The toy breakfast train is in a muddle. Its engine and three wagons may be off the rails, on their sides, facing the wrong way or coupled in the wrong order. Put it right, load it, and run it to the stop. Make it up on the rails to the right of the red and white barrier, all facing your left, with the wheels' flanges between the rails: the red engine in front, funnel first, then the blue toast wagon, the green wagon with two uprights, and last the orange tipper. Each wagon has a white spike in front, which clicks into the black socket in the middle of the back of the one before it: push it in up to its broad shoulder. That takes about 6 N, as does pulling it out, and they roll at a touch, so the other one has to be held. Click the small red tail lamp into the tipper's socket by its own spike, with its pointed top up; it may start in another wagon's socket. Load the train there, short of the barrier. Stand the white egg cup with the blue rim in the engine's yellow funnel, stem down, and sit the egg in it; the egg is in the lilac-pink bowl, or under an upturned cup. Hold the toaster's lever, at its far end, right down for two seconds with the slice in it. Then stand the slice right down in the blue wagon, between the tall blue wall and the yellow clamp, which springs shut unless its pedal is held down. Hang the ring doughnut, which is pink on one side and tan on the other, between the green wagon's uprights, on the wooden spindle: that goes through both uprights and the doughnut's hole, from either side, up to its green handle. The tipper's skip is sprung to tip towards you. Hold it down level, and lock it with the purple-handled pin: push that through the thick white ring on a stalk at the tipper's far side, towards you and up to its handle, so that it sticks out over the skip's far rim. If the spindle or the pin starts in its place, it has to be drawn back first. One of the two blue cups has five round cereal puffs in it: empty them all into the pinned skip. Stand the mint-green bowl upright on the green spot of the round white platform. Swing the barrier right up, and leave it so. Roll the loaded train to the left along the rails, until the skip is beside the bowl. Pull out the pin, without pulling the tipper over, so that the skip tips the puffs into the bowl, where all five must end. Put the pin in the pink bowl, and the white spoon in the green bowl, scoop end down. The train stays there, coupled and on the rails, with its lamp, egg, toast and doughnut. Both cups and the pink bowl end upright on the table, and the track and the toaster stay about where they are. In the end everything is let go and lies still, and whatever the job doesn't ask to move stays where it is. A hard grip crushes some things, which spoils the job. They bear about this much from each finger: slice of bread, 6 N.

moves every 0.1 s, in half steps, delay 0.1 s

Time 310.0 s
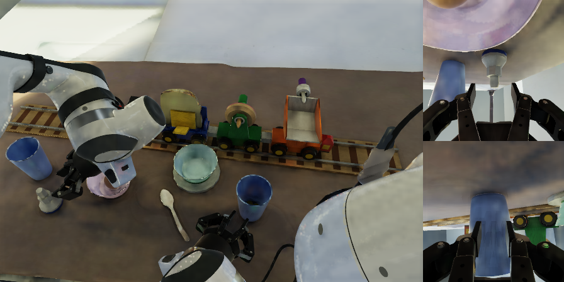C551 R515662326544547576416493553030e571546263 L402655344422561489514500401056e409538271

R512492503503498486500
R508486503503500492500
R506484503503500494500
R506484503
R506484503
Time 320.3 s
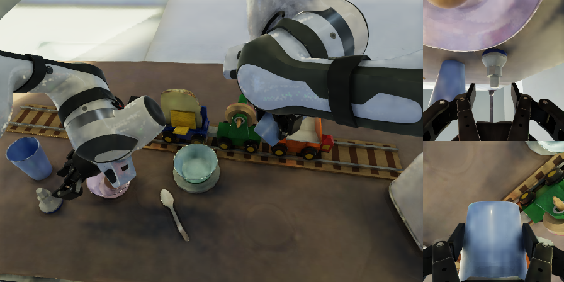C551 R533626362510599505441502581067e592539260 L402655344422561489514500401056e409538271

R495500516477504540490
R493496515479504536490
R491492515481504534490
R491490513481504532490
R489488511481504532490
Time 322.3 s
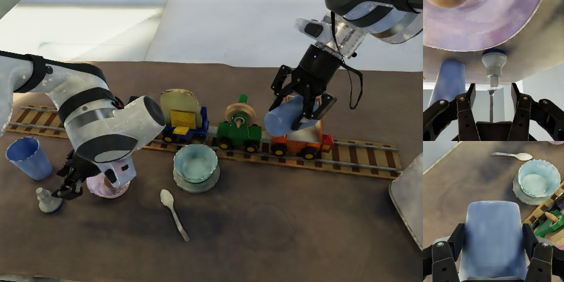C551 R538623365453581464441501581067e600544276 L402655344422561489514500401056e409538271

R500472526479504534490
R498474526480504530490
R496474524482506528490
R492478521488506521490
R489482517493504515490
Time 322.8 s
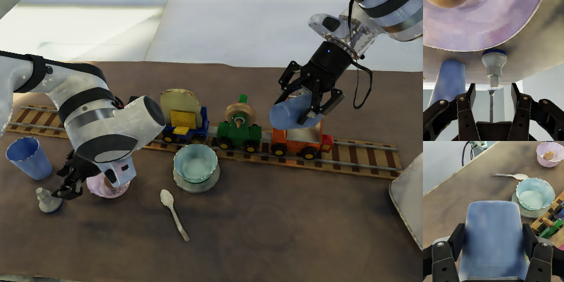C551 R541620367441567455441501581067e603548283 L402655344422561489514500401056e409538271

R487482515497504510490
R485482511499504508490
R487482511499506506490
R487484509499506506490
R487486509499506506490
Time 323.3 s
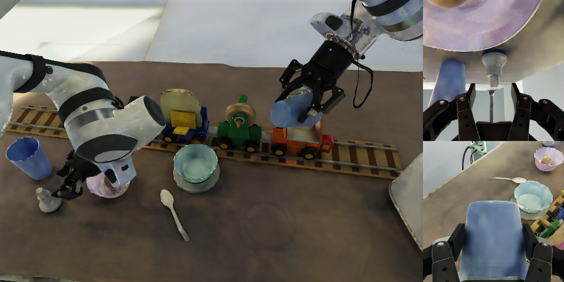C551 R541620368439565454441501580067e604549284 L402655344422561489514500401056e409538271

R487486509497506506490
R487486509497506506490
R487486509499506506490
R487486509499506506490
R487486509499506506490
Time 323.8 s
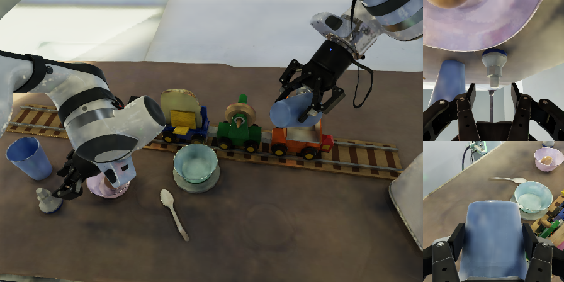C551 R541620368439565454441501580067e604549284 L402655344422561489514500401056e409538271

R487486509499506506490
R487486509499506506490
R491488509498504504490
R495494508
R497496506
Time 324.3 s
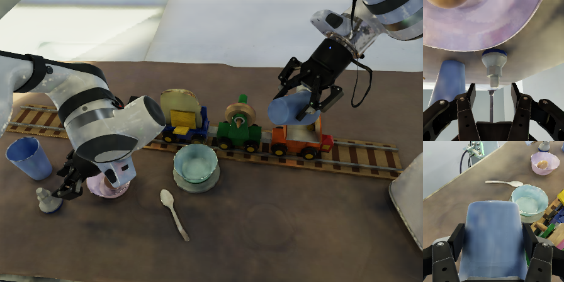C551 R540618368437563455442499581067e604549284 L402655344422561489514500401056e409538271

R496500504
R496500502
R496500502
hold
hold
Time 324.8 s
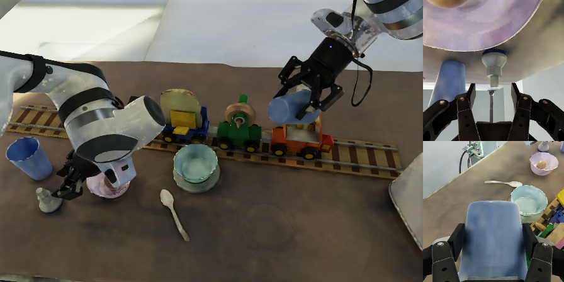C551 R540618369437563455442499581067e604549284 L402655344422561489514500401056e409538271

hold
hold
hold
hold
hold
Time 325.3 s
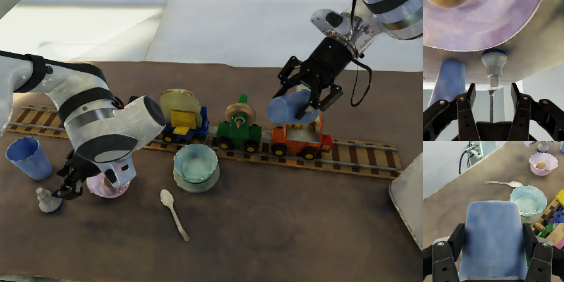C551 R539618369437563455442499581067e603549284 L402655344422561489514500401056e409538271

hold
hold
hold
hold
hold
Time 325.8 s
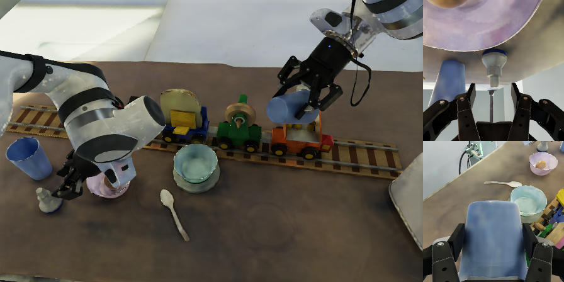C551 R539618369437563455442500582067e603549285 L402655344422561489514500401056e409538271

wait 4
R498504498503500494490
R496508496509500487490
R491516493518500474490
R491524491527500464490
R493528485534500453490
R496528476538500449490
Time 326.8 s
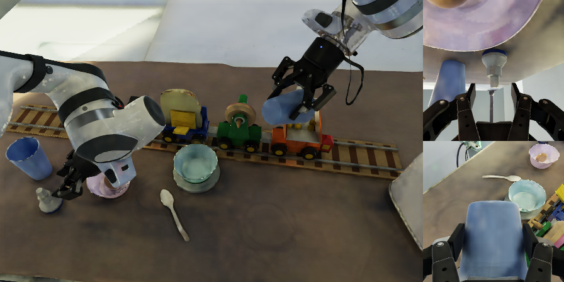C551 R536620370442570458442501582067e601548283 L402655344422561489514500401056e409538271

R499528470540500446490
R505528469540500446490
R507524469540500448490
R508522471540498448490
R508514475540498450490
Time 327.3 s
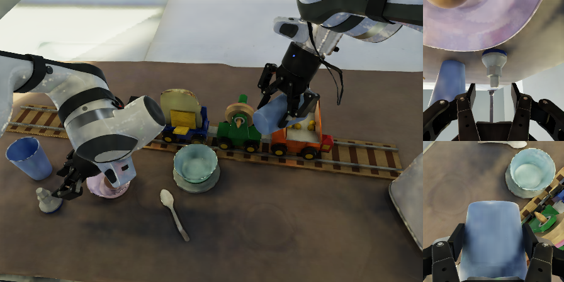C551 R532624367466591474443502582067e595543273 L402655344422561489514500401056e409538271

R508506477540498450490
R506498479540496450490
R506494479542496450490
R504492482542496450490
R503490484542496452490
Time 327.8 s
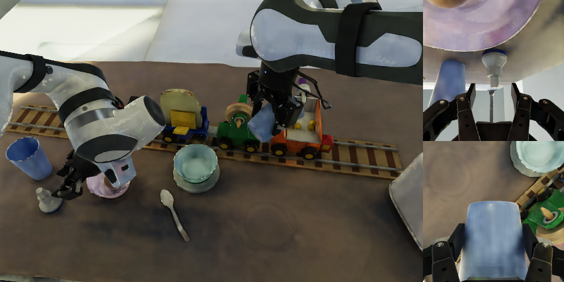C551 R529625364496600493444503583067e592541265 L402655344422561489514500401056e409538271

R503490484542494452490
R503490486542492454490
R504506480542486456490
R505520469545482460490
R509540461545474464490
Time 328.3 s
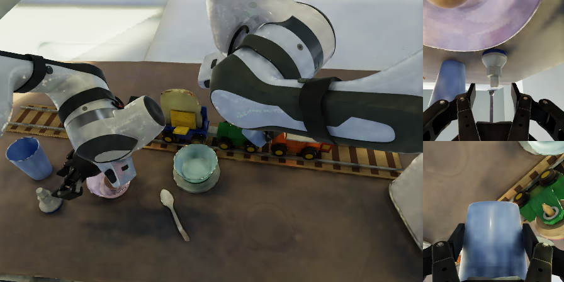C551 R526626361524596515443501582067e588540261 L402655344422561489514500401056e409538271

R510552453545470466490
R514558449545466466490
R513558445545464466490
R509556445545464466490
R507554445543464466490
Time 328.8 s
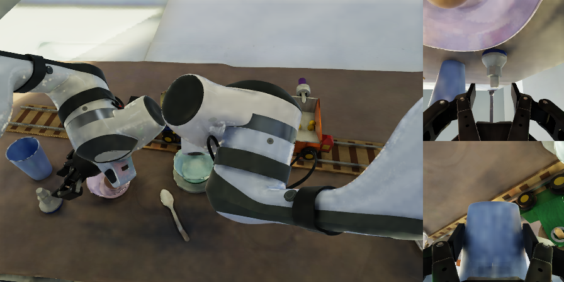C551 R525639353540582541433496574067e586539257 L402655344422561489514500401056e409538271

R504554448541464466490
R500556450541466464490
R498560452539468463490
R490564455537470461490
R487548471526476472490
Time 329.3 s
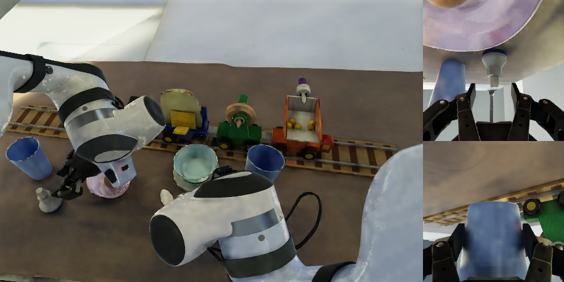C551 R526650342547559566421495561067e582540256 L402655344422561489514500401056e409538271

R486548481518480478490
R487542493515482483490
R490538497515482485490
R488536499511484489490
R488534501507486491490
